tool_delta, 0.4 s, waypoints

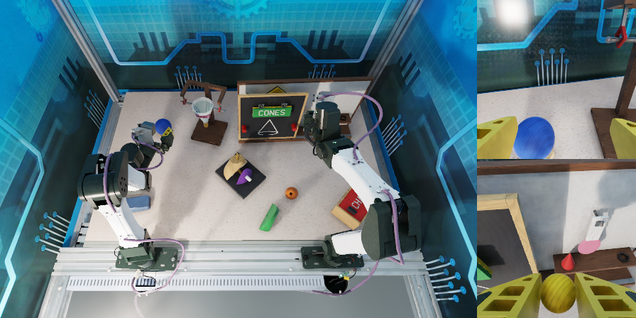R 257 715 586, 10 43 90, 100 -4 -9, 25. L -305 811 598, 26 1 97, 97 0 -26, 72. Camera 961, -1 87 50, 100 1 0

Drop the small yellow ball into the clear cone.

R519394455504507498496 L506497503498503501499
